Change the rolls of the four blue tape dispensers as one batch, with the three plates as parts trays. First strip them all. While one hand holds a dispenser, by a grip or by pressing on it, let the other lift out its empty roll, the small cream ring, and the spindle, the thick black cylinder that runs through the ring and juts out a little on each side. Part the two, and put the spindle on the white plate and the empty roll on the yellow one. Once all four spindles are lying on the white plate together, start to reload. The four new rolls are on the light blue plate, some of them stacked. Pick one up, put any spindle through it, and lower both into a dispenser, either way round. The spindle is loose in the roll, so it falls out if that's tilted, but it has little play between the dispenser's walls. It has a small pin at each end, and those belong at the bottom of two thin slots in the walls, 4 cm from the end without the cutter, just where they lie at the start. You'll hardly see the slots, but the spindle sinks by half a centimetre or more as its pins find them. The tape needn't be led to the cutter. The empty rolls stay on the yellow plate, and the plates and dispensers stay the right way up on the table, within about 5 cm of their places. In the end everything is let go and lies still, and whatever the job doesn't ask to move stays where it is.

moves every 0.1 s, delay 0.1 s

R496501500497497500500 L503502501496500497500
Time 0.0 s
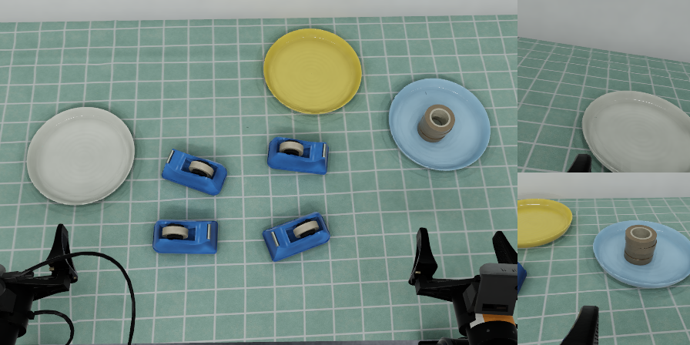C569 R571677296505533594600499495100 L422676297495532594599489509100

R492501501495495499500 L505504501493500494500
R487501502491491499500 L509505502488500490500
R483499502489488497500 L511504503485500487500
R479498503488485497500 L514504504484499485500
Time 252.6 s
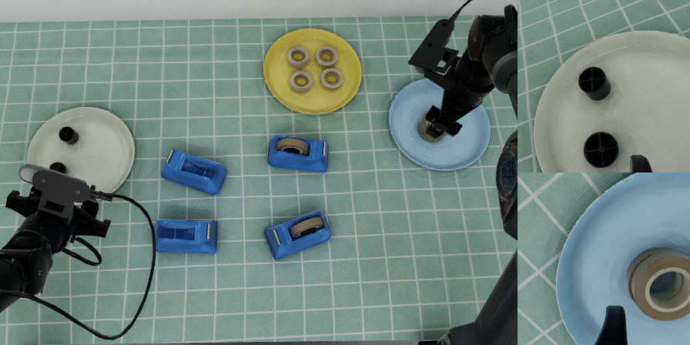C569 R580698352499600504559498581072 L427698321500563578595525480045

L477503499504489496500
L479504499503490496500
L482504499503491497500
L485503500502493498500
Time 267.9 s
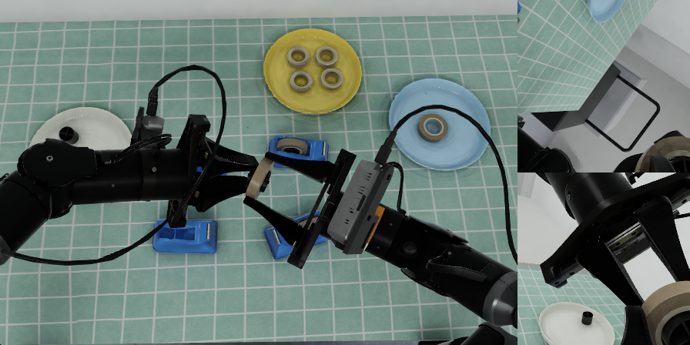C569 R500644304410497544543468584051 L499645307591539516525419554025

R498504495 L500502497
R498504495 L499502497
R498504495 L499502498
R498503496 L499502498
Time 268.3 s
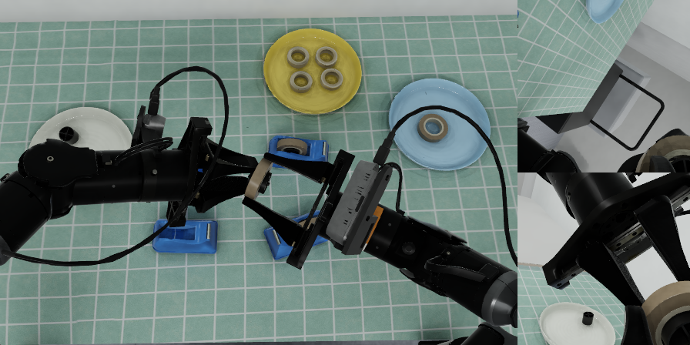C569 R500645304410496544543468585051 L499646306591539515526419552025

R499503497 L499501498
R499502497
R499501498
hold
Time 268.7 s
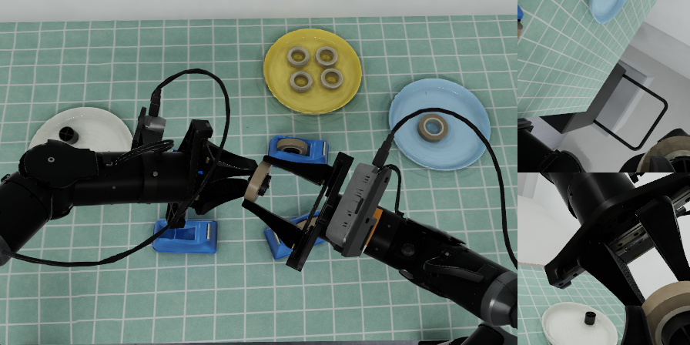C569 R500645303410496543542468585051 L499646306591540515527419552025

hold
hold
L500499501500500499523
L500499501500500499523
L498500503500499500521
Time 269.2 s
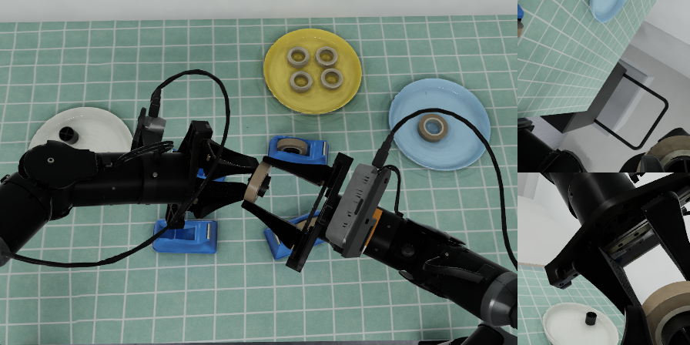C569 R499645303410496543542468585051 L499646305591540514527419551046

L496500506500498500510
L494501509500497500500
L493501510500496501500
L494501508500497501500
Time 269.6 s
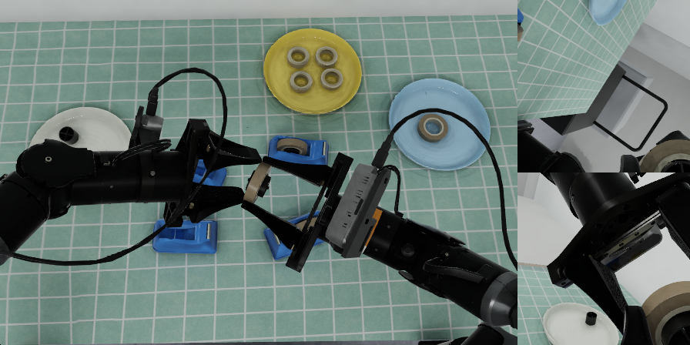C569 R499645303410496543542468585051 L498646307590540516526419552055

L495501508500497501500
L494501508500497501500
L493501509500497501500
L493501510500496501500
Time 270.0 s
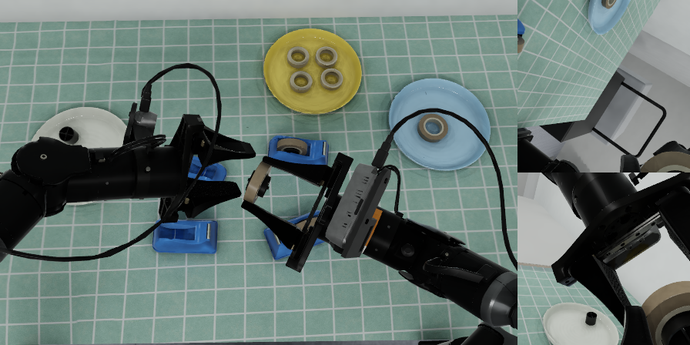C569 R499645303410496543542468585051 L496647309589541519526419552055

L495500507
L497500505
L499500504
L499500503
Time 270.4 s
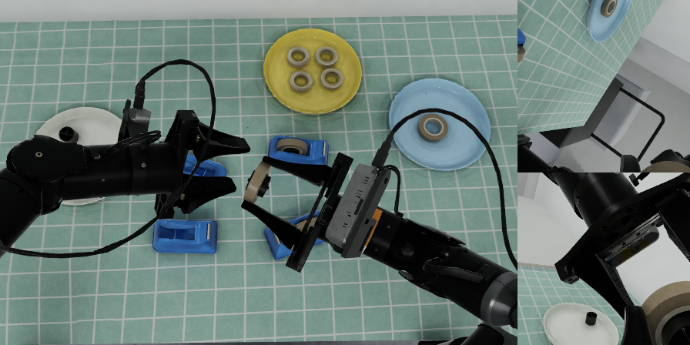C569 R499645303410496543542468585051 L495647310589541520526419552055

L499500503
L499500504
L499500503
L499499503
L499499502
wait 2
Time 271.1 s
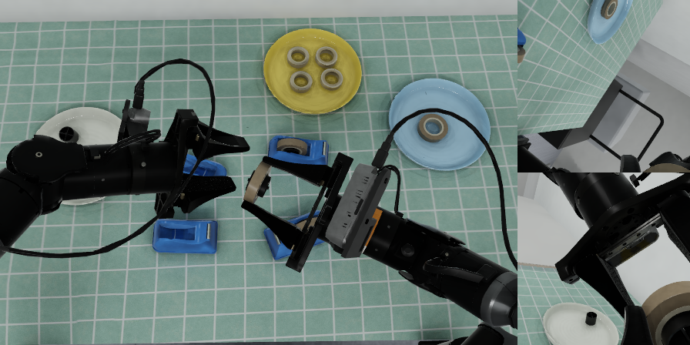C569 R499645303410496543542468585051 L495647310589541520525419553055

L498498501504502502500
L496497502508503504500
L493496503513506508500
L492494502517508510500
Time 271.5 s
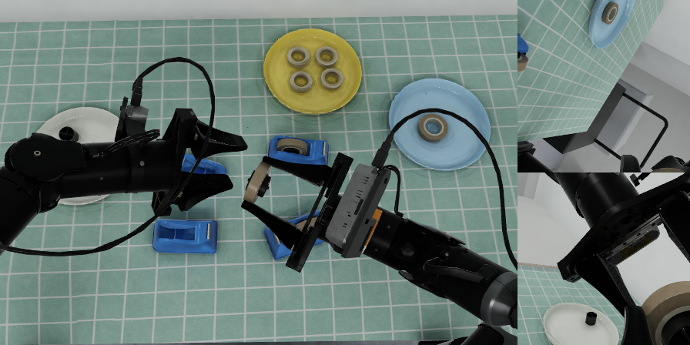C569 R499645303410496543542468585051 L493647312587545522532417546055

R497504502 L491494501519510512500
R494507505500501500500 L490495501519510513500
R490510508500502500500 L489496501519511514500
R488510510500503501500 L489497501519511514500
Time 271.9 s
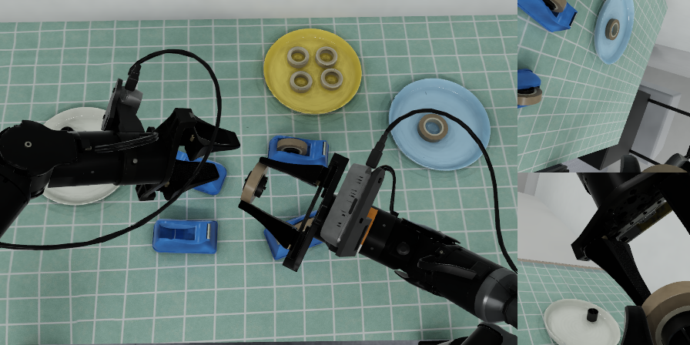C569 R498648304410498544542468585051 L490646313582552524546415527055

R487509513500504501500 L489497500518511514500
R486507514501504501500 L489497500518510514500
R485505515501504501500 L489497500517510515500
R485505515501503501500 L489497500517511515500
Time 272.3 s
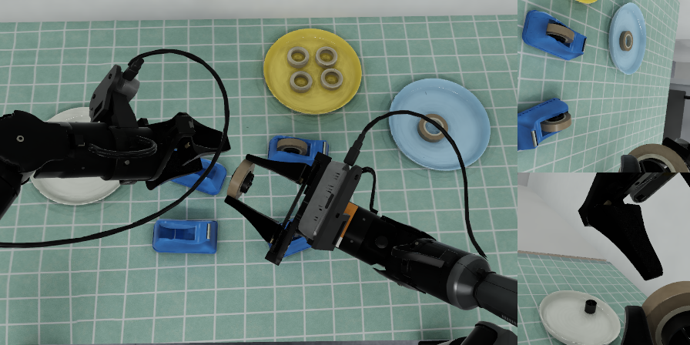C569 R493654308412500547545469584051 L486646314576560526561421506055

R485504516501503502500 L488497500517511515500
R484504515501503502500 L488498500517511516500
R484503515502503501500 L488498500516511516478
R484503516502504501500 L488498500516511516478
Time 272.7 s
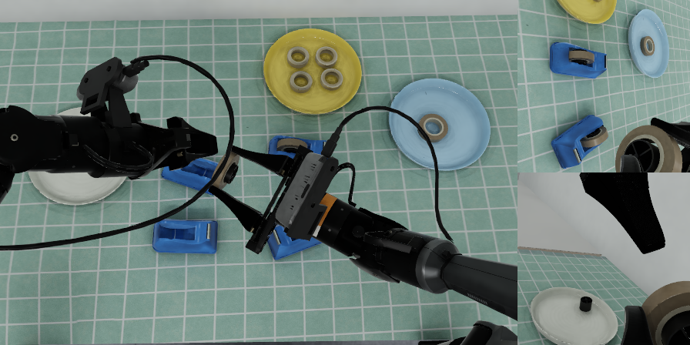C569 R487658313414501550548469582051 L481645315566569531575436483040

R484503516501504501500 L488498500515512517486
R484503516501504501500 L489498500515512517495
R484502516501503501500 L488499500514512517500
R484502516501503501500 L488500500514512517500
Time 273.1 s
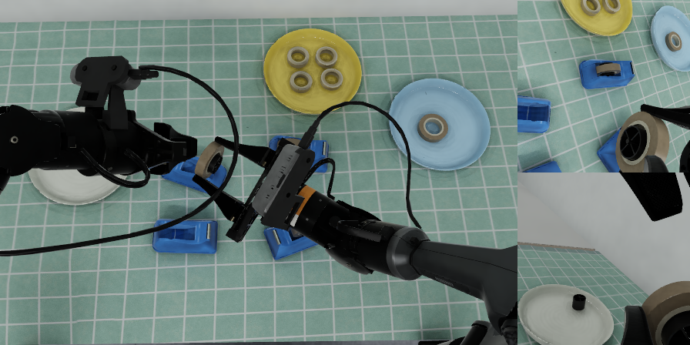C569 R483661317415503553550469581051 L477645315557574534581452467030

R484501516501503501500 L487500500514512518500
R484501516501503501500 L487500500513512518500
R483500516501503501500 L488500501512512518500
R484499515500503501500 L489501501511511517500
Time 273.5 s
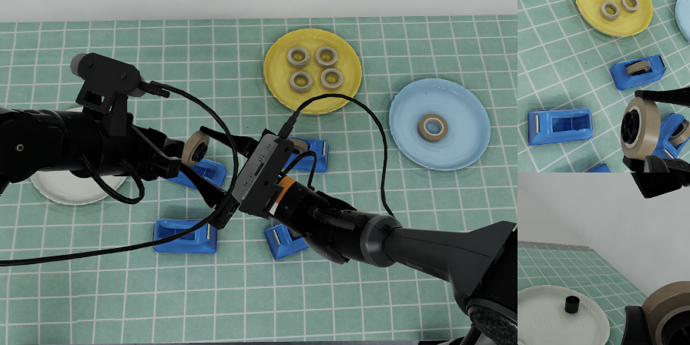C569 R477663322417502556553469579051 L473646316546580538584475452030

R488498511 L492501501508508513500
R494498506 L493503502507509514500
R497498503 L494505503508511515500
R499498501 L496504502506509512500
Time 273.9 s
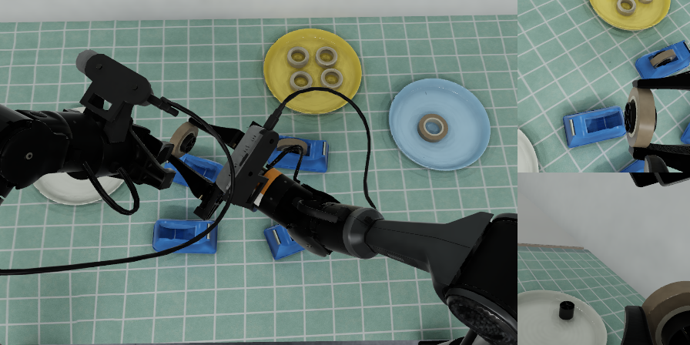C569 R474663325418502557554469578051 L470646316538582542581493442030

R499497501 L500506504502505507500
R499497501 L503507504500502503500
R499497501 L505508505
R499497501 L505509505500500501500
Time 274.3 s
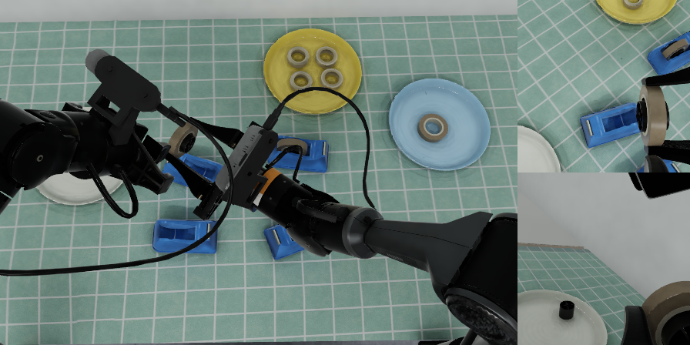C569 R474663325418502557554469578051 L469648317534584542579498439030

R500498501 L506509506
L504508504
L503507502
L503506501
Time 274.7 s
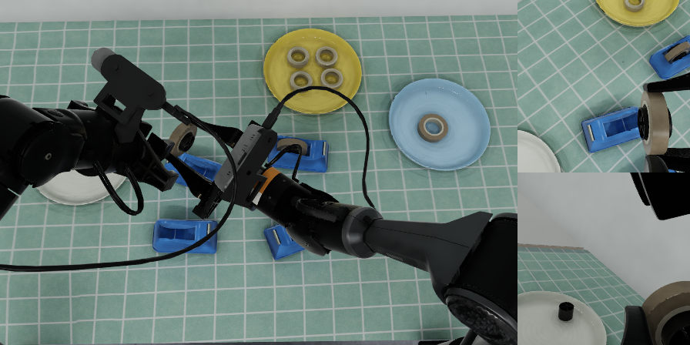C569 R474663325418502557554469578051 L470648318534583543579499439030

L502506501
L502506501
L502506501
L502504500
L501502500
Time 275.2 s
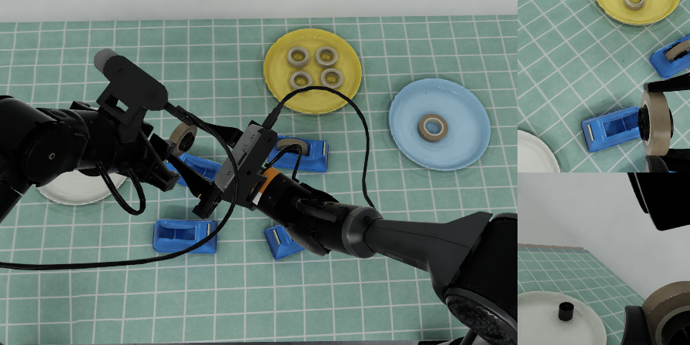C569 R474663325418502557554469578051 L470650318534584543579499439030

hold
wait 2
L503508505499498499500
L505513509499498499500
L505512509
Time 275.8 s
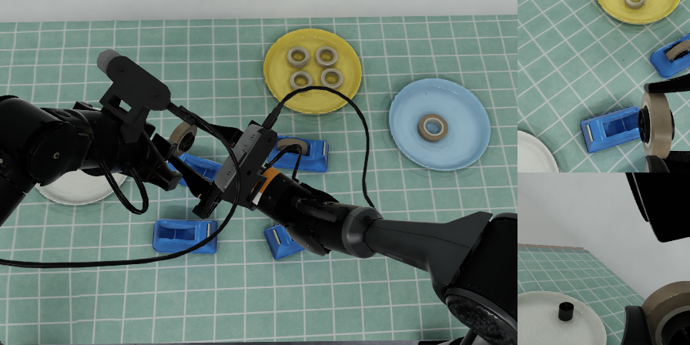C569 R474663325418502557554469578051 L471652320534584543580499440030

L505511508499498499500
L505509507
L505509506
L504508505500499498500
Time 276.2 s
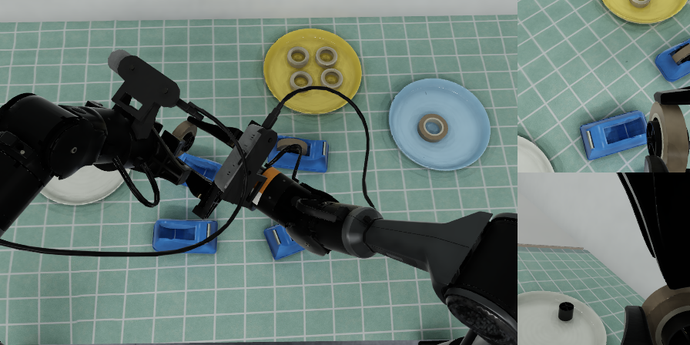C569 R474663325418502557554469578051 L473656323533584543581498441030

L503505503
L503504503
L503504504
L503506504500499500500
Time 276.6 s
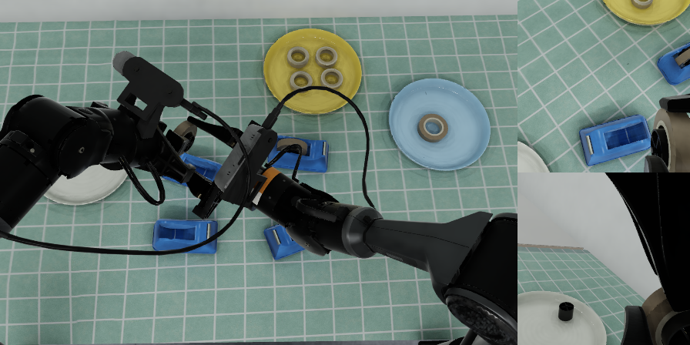C569 R474663325418502557554469578051 L473658324534584543581498441030

L503505503
L502503502
hold
L500499500500500499486
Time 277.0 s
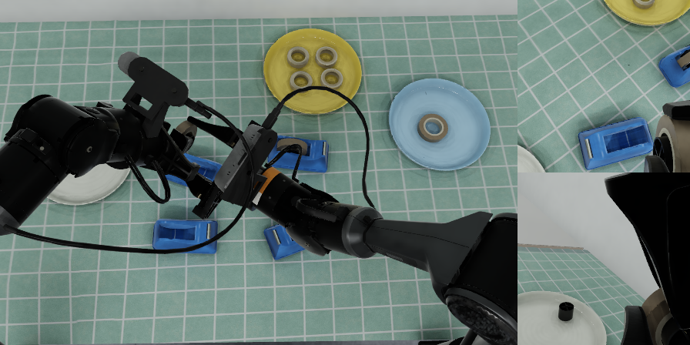C569 R474663325418502557554469578051 L474659324533584543581498442030

L500499500500500500486
L500499500500500500493
hold
hold
